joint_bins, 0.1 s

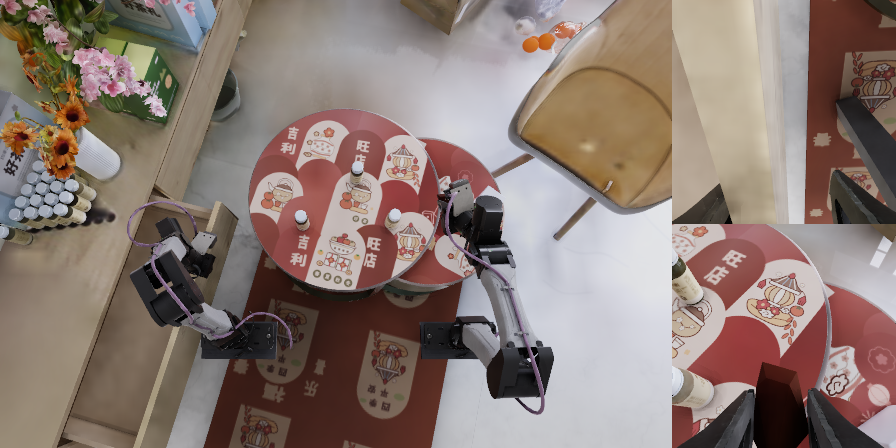R joints 2 68 44 -17 -15 -12, 343 -255 183, 72 29 -63, 36 -93 -1, 27. L joints 32 103 43 -33 -2 49, 201 443 -29, -7 -1 -100, -29 -96 3, 45. Camera 6 31 1262, 25 0 -97, 0 -100 0

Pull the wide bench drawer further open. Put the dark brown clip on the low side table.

139 125 126 128 135 134 0 128 128 128 128 128 127 131
